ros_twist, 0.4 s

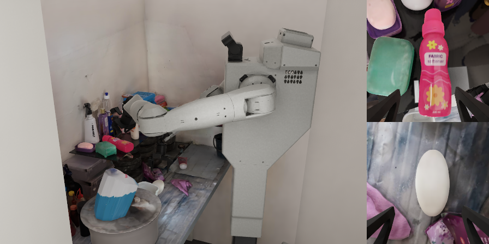R 485 -200 123, 3 37 -93, 100 -9 -1, 88. L 671 -97 386, 42 -28 -86, -54 -84 1, 71. Base. Camera 160 1580 1077, 10 -93 -34, -99 -11 0

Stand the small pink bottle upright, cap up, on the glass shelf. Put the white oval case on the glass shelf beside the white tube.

right_twist: {linear: {x: 0.022, y: 0.009, z: -0.044}, angular: {x: -0.06, y: -0.02, z: 0.00}}
right_gripper: {position: 0.089}
left_twist: {linear: {x: 0.010, y: -0.028, z: -0.007}, angular: {x: 0.02, y: 0.02, z: 0.01}}
left_gripper: {position: 0.072}
cmd_vel: {linear: {x: 0.000, y: 0.000}, angular: {z: 0.000}}
